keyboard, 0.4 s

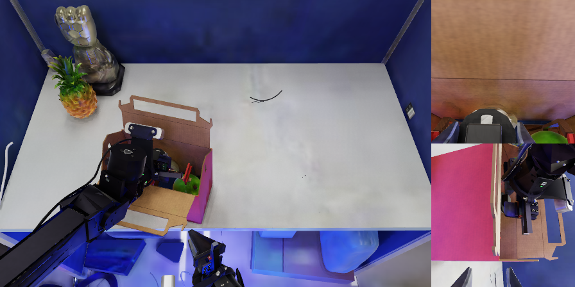R -39 626 168, -51 23 83, 6 -95 30, 25. L -138 660 373, 20 58 79, 97 -2 -24, 43. Camera 846, 0 85 52, 100 0 0

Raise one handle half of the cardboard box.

L> a1 r26 s3
